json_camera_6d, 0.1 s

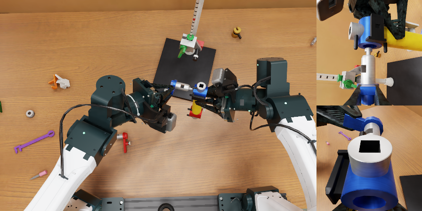R 112 -19 712, -89 -4 45, 26 -86 44, 28. L 28 -38 675, 80 -36 47, -7 73 68, 14. Camera 928, 0 -32 -95
{"right": {"position": [0.112, -0.019, 0.712], "rotation": [-0.366, -0.508, -0.780, 0.262, -0.860, 0.437], "gripper": 0.028}, "left": {"position": [0.028, -0.038, 0.675], "rotation": [0.590, 0.578, -0.564, -0.068, 0.731, 0.679], "gripper": 0.014}}

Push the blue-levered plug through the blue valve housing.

{"right": {"position": [0.112, -0.019, 0.712], "rotation": [-0.366, -0.508, -0.780, 0.262, -0.860, 0.437], "gripper": 0.000}, "left": {"position": [0.030, -0.037, 0.676], "rotation": [0.591, 0.576, -0.565, -0.069, 0.734, 0.676], "gripper": 0.000}}
